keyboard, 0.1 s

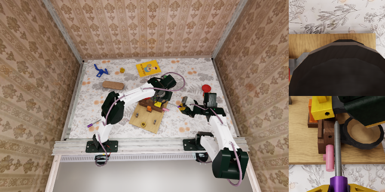R 205 814 374, -76 53 38, 39 -11 92, 14. L 93 830 480, 16 90 40, 93 0 -37, 80. Camera 958, -2 87 49, 100 3 0

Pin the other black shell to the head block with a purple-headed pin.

R> x14 L> x41
